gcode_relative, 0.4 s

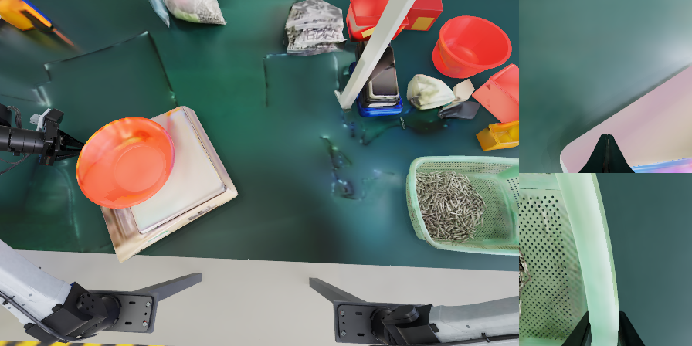R 266 -683 80, 16 7 -99, -2 -100 -7, 16. L 388 451 43, 19 -64 -74, 36 -66 66, 0. Camera 141 -40 617, 32 3 -95, 4 -100 -2

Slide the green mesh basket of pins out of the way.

T1 G91 G1 X17.2 Y44.0 Z-10.3 A4.4 B-1.6 C1.9 S54.4
T2 G91 G1 X-2.8 Y-3.5 Z-13.6 A-1.2 B0.1 C0.5 S0.0
